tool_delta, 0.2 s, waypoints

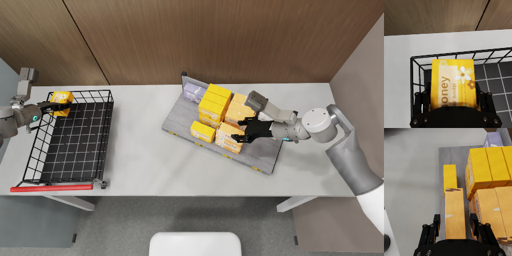R 129 700 348, -64 69 33, 46 0 89, 49. L -519 732 485, 6 72 69, 100 0 -9, 63. Camera 879, -3 89 45, 100 3 0

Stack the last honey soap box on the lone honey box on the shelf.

R500500500500500500501 L518500486500502500459
